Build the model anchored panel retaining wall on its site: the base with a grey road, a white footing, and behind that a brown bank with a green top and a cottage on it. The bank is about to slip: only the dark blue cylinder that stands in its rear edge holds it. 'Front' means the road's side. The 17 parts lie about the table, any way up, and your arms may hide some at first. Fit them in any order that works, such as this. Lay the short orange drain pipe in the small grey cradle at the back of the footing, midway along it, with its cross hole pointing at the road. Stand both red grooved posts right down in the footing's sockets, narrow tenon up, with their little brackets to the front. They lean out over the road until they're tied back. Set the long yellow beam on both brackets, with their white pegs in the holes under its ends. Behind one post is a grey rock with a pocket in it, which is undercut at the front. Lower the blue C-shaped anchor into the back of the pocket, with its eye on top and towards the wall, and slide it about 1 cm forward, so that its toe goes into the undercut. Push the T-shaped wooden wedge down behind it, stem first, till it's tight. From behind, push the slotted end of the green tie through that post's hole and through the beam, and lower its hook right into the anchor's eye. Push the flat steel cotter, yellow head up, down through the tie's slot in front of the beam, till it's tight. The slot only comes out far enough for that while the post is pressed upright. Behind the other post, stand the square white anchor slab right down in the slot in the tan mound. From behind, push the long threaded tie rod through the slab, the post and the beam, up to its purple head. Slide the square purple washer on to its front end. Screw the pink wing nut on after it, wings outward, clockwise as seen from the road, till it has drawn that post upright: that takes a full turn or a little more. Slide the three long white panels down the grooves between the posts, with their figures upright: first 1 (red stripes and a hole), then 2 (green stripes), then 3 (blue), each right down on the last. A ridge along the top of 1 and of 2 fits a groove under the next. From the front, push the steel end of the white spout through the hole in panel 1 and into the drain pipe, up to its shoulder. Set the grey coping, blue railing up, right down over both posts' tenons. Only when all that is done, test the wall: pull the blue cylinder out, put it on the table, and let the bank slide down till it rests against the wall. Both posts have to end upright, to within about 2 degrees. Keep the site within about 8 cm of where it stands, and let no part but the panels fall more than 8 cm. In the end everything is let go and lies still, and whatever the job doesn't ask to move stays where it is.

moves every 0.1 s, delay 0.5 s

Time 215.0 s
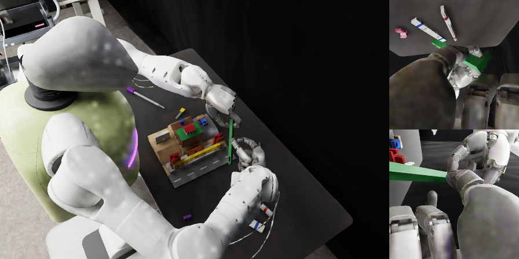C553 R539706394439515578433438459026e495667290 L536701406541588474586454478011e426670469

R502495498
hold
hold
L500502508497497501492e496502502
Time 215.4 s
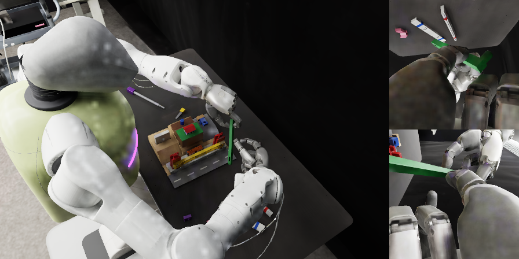C553 R541702391439515578433438459026e495666289 L536701406541588474586454478011e426670469

L498509528490488504492e485509507
L493519555483478508492e470517512
L485529578479470512492e457521515
L475536592477465514492e449519516
L464541595479464514492e446514514
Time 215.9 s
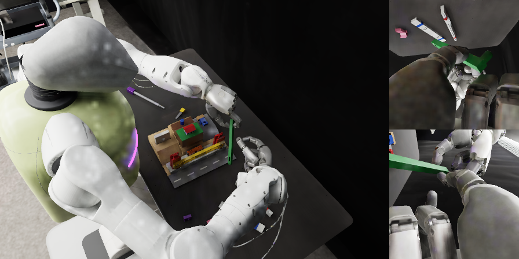C553 R542699390439515578433438459026e495664287 L536701407541588474586454479010e425671469

L458539586483468513492e450509511
L461532567487475511492e460504508
L474519541493485507492e476501504
L489507515498494503492e491500501
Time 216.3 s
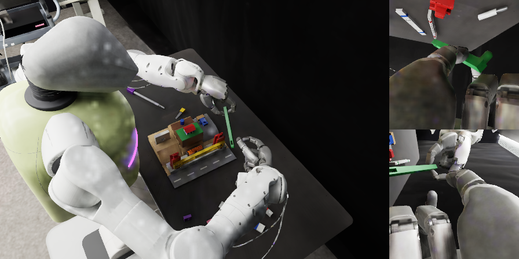C553 R542699390439515578433438459026e495664287 L531710433540585465591466523010e412677474

L498501502
hold
hold
hold
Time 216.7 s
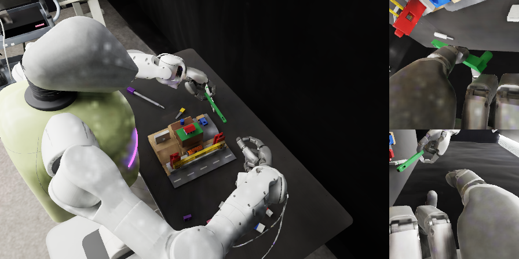C553 R542699390439515578433438459026e495664287 L516724466541584463576491564010e394681478

L494510483495503503492e499506496
L483525452485506509492e497516489
L480526445483507510492e496518488
L490513472492503504492e498509494
L498502494
hold
